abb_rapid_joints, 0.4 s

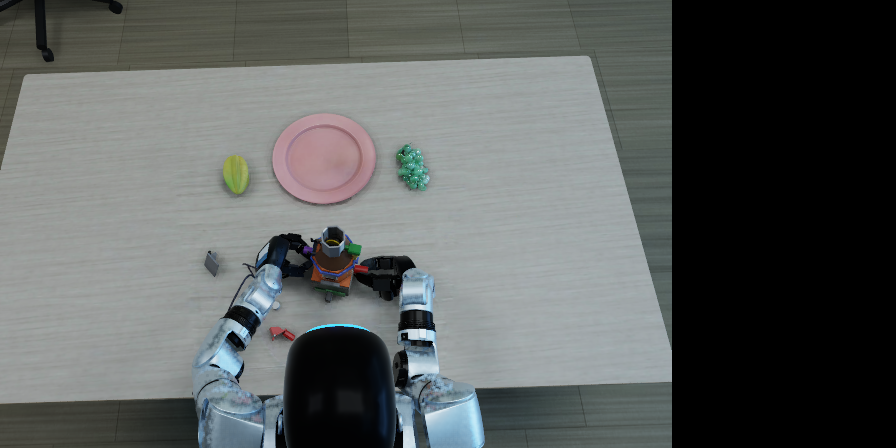R joints -42 1 -17 22 -27 57 25, 306 -50 50, 33 94 3, 68 -22 -70, 25, tips -52 66 119, -49 97 126, -62 41 42. L joints -47 26 -41 34 -17 19 15, 339 56 38, 0 -78 -62, 99 9 -11, 0, tips 4 86 127, 3 88 124, 45 43 58. Camera -10 0 1082, 38 0 -92, -4 -100 -1
T_ROB_R: MoveAbsJ [-42.4,1.2,-17.1,21.9,-27.3,56.8,25.1], vmax, fine, tool0;
T_ROB_R: g_MoveTo 24.9;
T_ROB_R: Set_thumb [-51.6,66.0,119.1];
T_ROB_R: Set_index [-49.5,97.0,126.2];
T_ROB_R: Set_middle [-62.2,40.8,41.9];
T_ROB_L: MoveAbsJ [-47.3,26.0,-40.9,34.1,-17.5,18.8,15.4], vmax, fine, tool0;
T_ROB_L: g_MoveTo 0.0;
T_ROB_L: Set_thumb [3.7,86.0,126.6];
T_ROB_L: Set_index [2.6,88.2,123.8];
T_ROB_L: Set_middle [45.5,42.9,58.2];

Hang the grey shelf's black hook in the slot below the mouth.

T_ROB_R: MoveAbsJ [-38.7,-3.6,-16.4,17.1,-27.4,58.0,31.7], vmax, fine, tool0;
T_ROB_R: g_MoveTo 32.8;
T_ROB_R: Set_thumb [-51.6,66.4,119.0];
T_ROB_R: Set_index [-49.7,97.7,126.3];
T_ROB_L: MoveAbsJ [-47.9,28.3,-40.0,38.3,-17.6,14.6,12.0], vmax, fine, tool0;
T_ROB_L: Set_thumb [3.7,85.9,126.7];
T_ROB_L: Set_index [2.7,88.5,124.0];
T_ROB_L: Set_middle [45.4,42.9,58.2];
